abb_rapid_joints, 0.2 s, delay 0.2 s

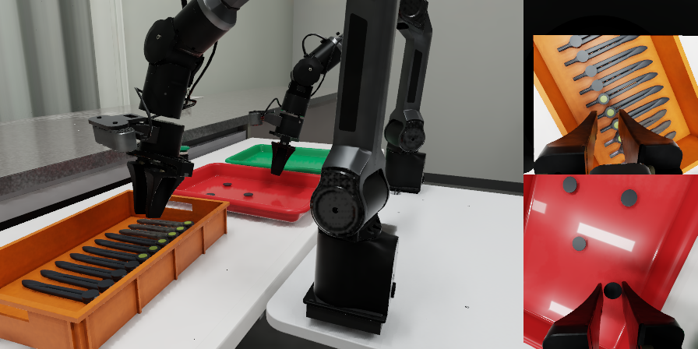R joints 32 91 -46 11 34 7, 253 -110 53, 19 23 -95, 34 -93 -16, 20. L joints -9 91 -53 19 51 -92, 293 289 88, 13 22 -97, 93 -36 5, 26. Camera -89 745 293, 39 -88 -27, -91 -41 0
T_ROB_R: MoveAbsJ [32.1,91.0,-45.8,11.3,33.6,7.0], vmax, fine, tool0;
T_ROB_R: g_MoveTo 19.7;
T_ROB_L: MoveAbsJ [-9.0,91.4,-52.6,18.6,50.6,-92.0], vmax, fine, tool0;
T_ROB_L: g_MoveTo 25.9;

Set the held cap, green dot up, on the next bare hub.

T_ROB_R: MoveAbsJ [25.6,79.9,-37.5,31.6,19.2,-17.7], vmax, fine, tool0;
T_ROB_R: g_MoveTo 14.2;
T_ROB_L: MoveAbsJ [-6.3,84.2,-56.2,-3.8,57.8,-78.3], vmax, fine, tool0;
T_ROB_L: g_MoveTo 32.1;
